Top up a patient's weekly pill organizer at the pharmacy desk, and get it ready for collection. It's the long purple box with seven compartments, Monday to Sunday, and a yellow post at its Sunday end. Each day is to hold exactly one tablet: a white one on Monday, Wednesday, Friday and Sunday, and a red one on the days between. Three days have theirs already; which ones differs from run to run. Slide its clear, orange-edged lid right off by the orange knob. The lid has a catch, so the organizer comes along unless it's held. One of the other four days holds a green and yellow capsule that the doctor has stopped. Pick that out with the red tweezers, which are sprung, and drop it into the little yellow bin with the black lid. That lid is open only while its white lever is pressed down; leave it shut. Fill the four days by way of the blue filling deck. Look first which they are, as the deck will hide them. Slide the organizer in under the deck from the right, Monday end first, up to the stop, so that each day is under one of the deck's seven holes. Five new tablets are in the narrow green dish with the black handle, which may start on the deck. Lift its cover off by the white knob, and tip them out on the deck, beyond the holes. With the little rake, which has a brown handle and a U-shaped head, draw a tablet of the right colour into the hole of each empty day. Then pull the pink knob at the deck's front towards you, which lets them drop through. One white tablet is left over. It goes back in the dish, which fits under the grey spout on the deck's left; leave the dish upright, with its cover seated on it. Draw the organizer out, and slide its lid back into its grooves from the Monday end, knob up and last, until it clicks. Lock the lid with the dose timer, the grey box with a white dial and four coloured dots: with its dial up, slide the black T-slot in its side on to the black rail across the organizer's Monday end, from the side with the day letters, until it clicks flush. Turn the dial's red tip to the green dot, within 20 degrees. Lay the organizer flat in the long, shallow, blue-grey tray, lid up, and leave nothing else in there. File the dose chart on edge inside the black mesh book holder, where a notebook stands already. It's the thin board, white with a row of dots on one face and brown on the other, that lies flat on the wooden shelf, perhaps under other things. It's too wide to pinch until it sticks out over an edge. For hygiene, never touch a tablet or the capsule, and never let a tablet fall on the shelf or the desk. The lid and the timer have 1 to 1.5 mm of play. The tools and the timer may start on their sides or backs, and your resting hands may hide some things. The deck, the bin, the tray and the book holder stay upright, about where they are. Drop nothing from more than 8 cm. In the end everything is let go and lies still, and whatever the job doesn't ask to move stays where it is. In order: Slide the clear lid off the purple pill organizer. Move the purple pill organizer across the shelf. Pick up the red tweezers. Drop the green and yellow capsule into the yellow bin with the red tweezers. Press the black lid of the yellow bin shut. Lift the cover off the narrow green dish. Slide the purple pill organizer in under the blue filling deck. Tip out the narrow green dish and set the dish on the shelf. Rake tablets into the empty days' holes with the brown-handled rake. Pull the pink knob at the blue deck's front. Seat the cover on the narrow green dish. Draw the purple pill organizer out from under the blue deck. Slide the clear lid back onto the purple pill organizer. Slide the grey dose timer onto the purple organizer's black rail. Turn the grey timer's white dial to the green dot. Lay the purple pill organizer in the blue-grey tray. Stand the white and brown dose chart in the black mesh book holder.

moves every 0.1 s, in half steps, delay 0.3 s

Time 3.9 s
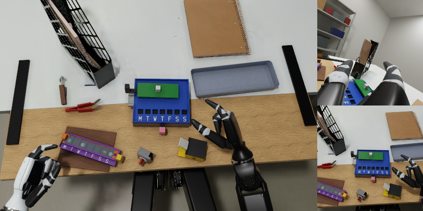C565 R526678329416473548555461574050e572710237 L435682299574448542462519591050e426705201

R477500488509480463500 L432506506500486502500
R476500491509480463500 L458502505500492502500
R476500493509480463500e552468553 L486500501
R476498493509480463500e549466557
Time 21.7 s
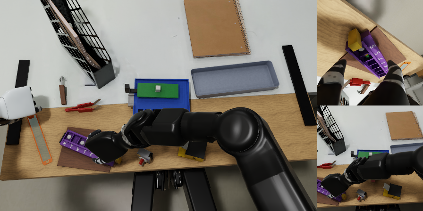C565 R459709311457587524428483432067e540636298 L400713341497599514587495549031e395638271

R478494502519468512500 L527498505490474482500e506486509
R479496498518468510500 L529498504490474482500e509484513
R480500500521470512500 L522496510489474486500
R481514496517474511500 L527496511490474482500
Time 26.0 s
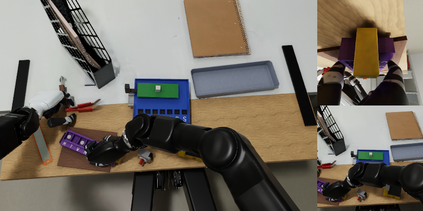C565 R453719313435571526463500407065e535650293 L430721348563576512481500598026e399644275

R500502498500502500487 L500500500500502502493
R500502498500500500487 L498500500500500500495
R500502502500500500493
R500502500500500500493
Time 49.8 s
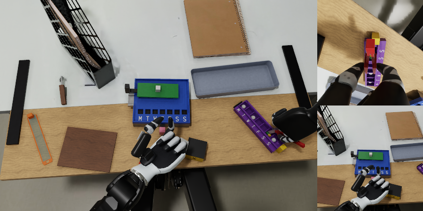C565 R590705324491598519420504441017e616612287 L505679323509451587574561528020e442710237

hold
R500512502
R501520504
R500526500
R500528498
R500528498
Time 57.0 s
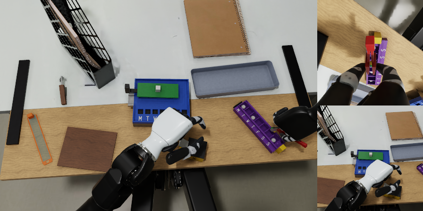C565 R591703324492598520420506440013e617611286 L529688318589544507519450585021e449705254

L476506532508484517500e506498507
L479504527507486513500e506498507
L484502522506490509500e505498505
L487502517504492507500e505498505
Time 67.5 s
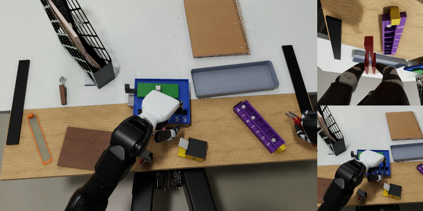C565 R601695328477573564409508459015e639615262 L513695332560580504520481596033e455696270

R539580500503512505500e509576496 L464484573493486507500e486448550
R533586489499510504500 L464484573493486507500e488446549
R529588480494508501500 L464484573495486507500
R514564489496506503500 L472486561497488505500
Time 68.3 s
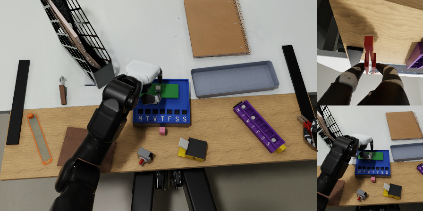C565 R614713332482565574404505472015e641633262 L500695356552585503506492600033e452682284

R502520491 L500512512498496502500
R500512498 L504510511498496502500
R498510500e503524487 L506508511
R498508500e505526483 L506506511498498502500
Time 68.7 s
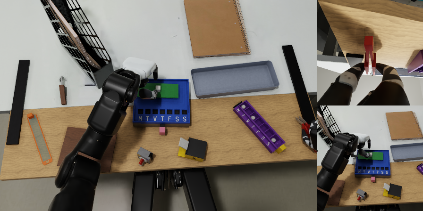C565 R615717331483565574404504474015e641638260 L497698360549587503502496600033e453679286

R505522487 L504506509498496502500
R508528480494500499500 L504504509
R503512493498500498527 L507500507
R500506498500500500527 L507496505
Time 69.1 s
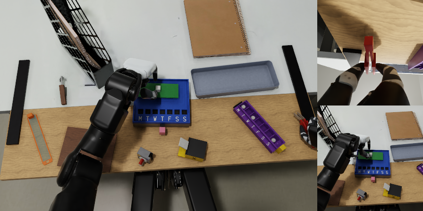C565 R614717333482563575404504474015e642641259 L496701361548588501500499600033e454678286

R498502500500500500513 L505494505
R500502500500500500505 L505494505
L505494505
L505494505
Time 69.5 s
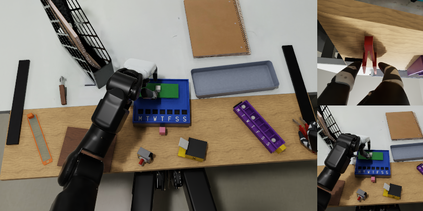C565 R615719331482565574404504473030e642642258 L497702361548588501499499600033e455678286

L505496503
L503498504
L500498502
hold
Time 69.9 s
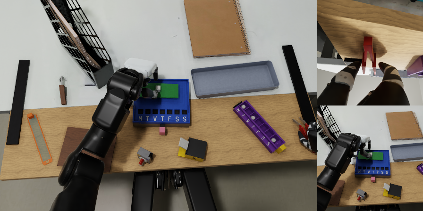C565 R614719331482565574404504473031e642642258 L497702362548588502499499600033e455678287

hold
hold
R502474489498502500500 L502516498500500500493
R506446478498504500500 L505532495500500500493
R502446481495516503500 L507542494
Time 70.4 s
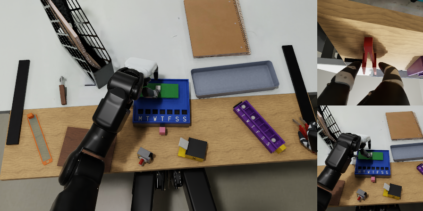C565 R615719331482565574404504473031e642641258 L497702362548588502499498600033e455678287

R500458488491528504500 L506548491
R483474487489532508500e513482473 L505532493496500501493
R475480487487532509500e510490478 L503516493496500501493
R477494478484534509500 L502506498498500500487
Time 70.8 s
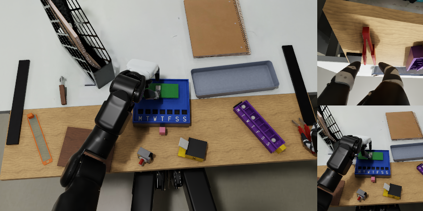C565 R614714327487568572402502480031e644636254 L498705362548588504499497600033e456679286

R478500472481534508500 L500504498500500500487
R471494479484532509500 L500504498500500500491
R464492483486532509500 L500502498500500500493
R466490484486532509500 L500502498500500500495
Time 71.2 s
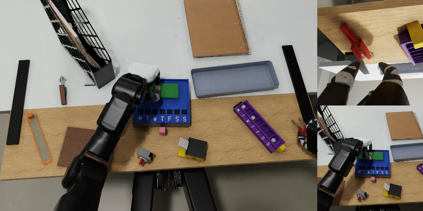C565 R610711326500574567400496505031e645634251 L499708362547588503498498600017e457680285

R464488485486530511500 L500504498500500500495
R467488486486530509500 L498504498
R465488489486530509500
R463490489486530511500
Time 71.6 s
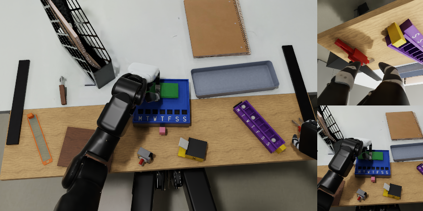C565 R606710322512582557405492531031e645633252 L499708362547588503498498600015e457680285

R463490489488530511500
R465490487486530509500 Le510504498
R462490485486530509500 Le510504498
R463490489487528509500e486526521 L504502497
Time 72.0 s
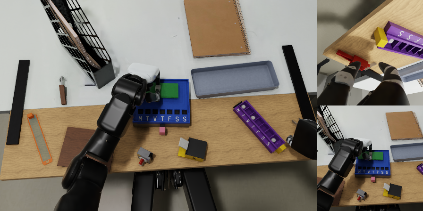C565 R601709319520588544417492555031e644634255 L499708362547588503499498600015e457681285

R465492489489522508500e487530517
R472504485489518508500
R484518481489512506500
R488516492493508504500
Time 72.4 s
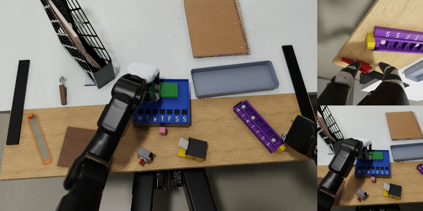C565 R596705318524592532432492573031e642637259 L498708362548588504498497600015e457681284

R493516493493508504500e494534499
R493518493495508503500e495540497
R497526484492506502500
R497522484492502500500
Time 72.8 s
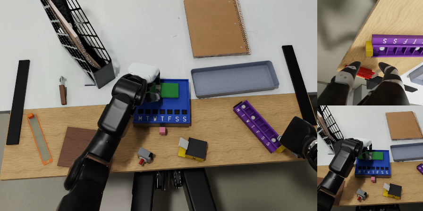C565 R593707317523594526439493579031e640641261 L499708362548588503498497600015e458681284

R497506496
hold
hold
hold
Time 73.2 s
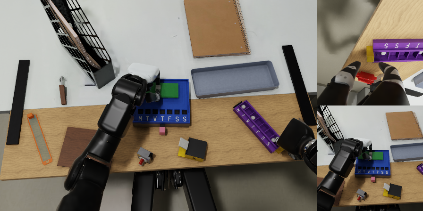C565 R593710315523595522441496581031e639645261 L499708362548588503498497600015e458681284

R502514500500502500496 L498474502
R502526502 L498448502
R502534502 L490426500
R502536500e497542486 L483412497
R500524500e499540484 L482432502505500497490
R500524488496500501493 L465464489505498497490
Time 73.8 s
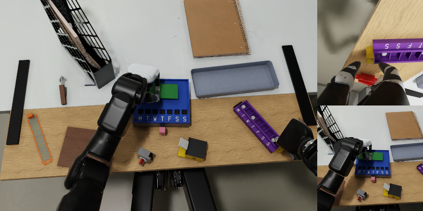C565 R593712316523595521443496582031e639647261 L499706359546589499499501600015e457680285

R499518486494498501493 L447484470
R499504496498498500487 L433494461
R500500500500500500487e500518490 L428502460500498498490
R500500500500500500491e500520490 L430500459e422516469
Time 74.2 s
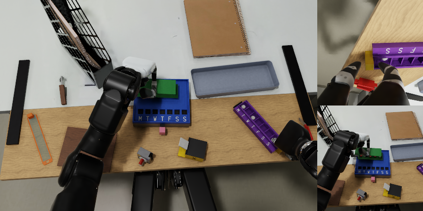C565 R593716316523595522442495582029e639652259 L495695357547588501500499600015e453679286

R498508492498500500494 L430496459e418510468
R499504496500500500495 L423496461502496500490
R500500498500500500495 L426498458
L428498458
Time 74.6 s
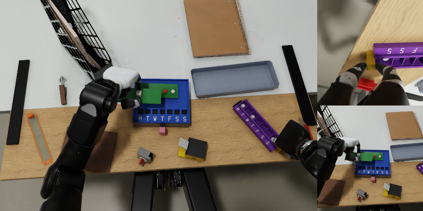C565 R593716316522595522442495582014e638654258 L483695348549587500500500600015e442683280

L426498458
Re498518492 L428498458
Re498518492 L430500455
R500506498 L452498473
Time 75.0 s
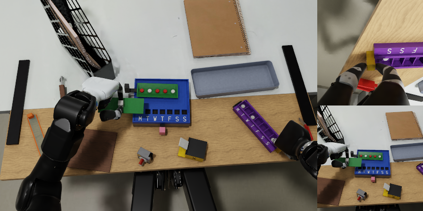C565 R593716316522595522443495582014e638655258 L471695340550587501500499600015e428685273

L454510473e439486460
L450518465502500498490e430484447
L440520467
L447538472
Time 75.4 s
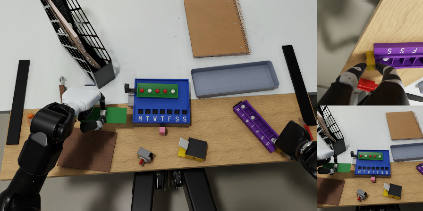C565 R593716316522595522443495582014e638656257 L460696333550587501499500600015e417685266

L460550475
L466558472e470508445
L476538481e474498464
L479532486
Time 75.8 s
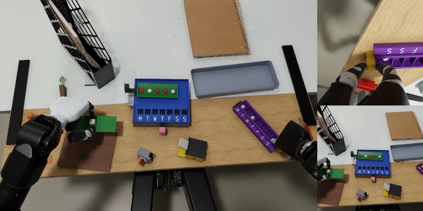C565 R593716316522595522442495582014e638656257 L452701328550587502499498600014e408684257

Re497512495 L486530493
Re499512494 L491528494
L490526492500500498490
L493520495
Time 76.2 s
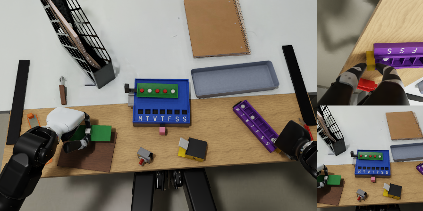C565 R593716316522595522442495581014e638657257 L448709324550586502499499600014e405686249

L496510499
L498506502
L503506504
L500510502
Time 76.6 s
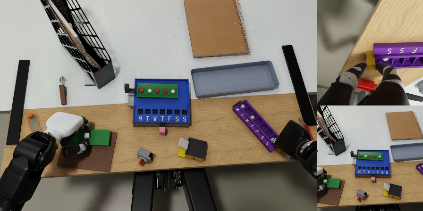C565 R593716316522595522442495581014e638658256 L446715323551586501499500600014e404687246

L500512502
L502510502
L505504503502500500524
L505498503502500500524
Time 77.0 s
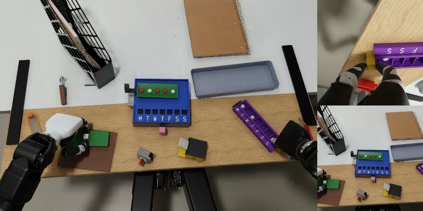C565 R593716316522595522442495581014e638658256 L445717323550586501498499600014e404688245

L503498504502500500513
L503496504502500500505
L503496504
L503496504
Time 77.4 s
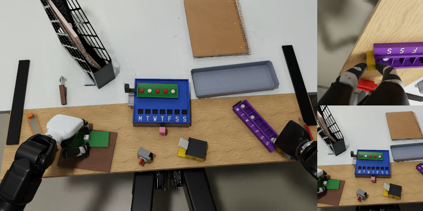C565 R593716316522595522442494582014e638658256 L445718323550586501498499600026e405688245

L503496504
L501496504
L500498502
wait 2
R490498512500486500490 L494470501
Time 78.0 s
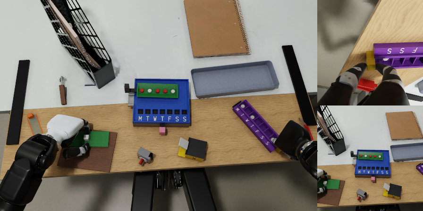C565 R593716316522595522442494582014e638658256 L445718323550586502498499600027e405688245

R481498524500472500492 L488442502
R480498533500472500492 L495422513500500502509
R500500500500500500492 L500500500500500500509
R500500500500500500492 L500500500500500500506
R503502487498494500492 L495508487492498502500
R504500491 L497496496
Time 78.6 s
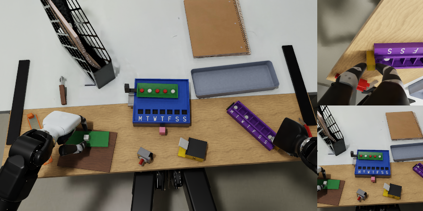C565 R592716319522595524433496574014e638657257 L445710324550586501498499600032e403686247

R503500493e503500495 L498494502
R501502496
hold
hold
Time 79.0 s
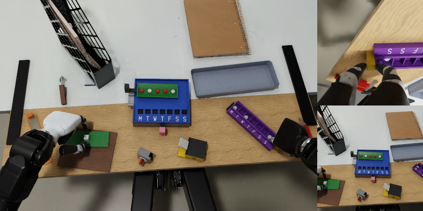C565 R592716318521595525432496573014e638657257 L445712323550587500498501600033e403686247

hold
R496498503500496500492 L506470509
R491496508500492500492 L512442518498500502500
R490494510500490500492 L513432526501502504500
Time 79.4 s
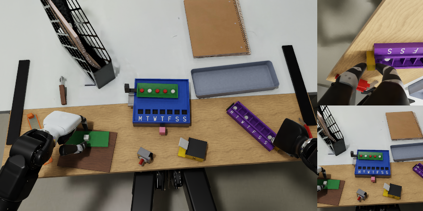C565 R592716318521595525432496573014e638657257 L445712323550587500498502600033e403685248

R487494517500488502492 L521436541501502506500
R484494522502484502492 L528446549498502509500e512450577
R486494521502486502492 L530456547499502506500e510452567
R484494524502486502492 L535470552500502508500
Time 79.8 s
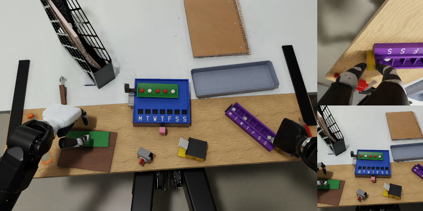C565 R592716318521595524428498570014e638656257 L447703325549587497498504600033e404681255

R483494526502484502492 L541486559498500509500
R483494526503486504492 L547494560496502509500
R483494526503486504492 L553492561495502507500
R482494524504484501492e495478524 L552490565496502509500e553460569
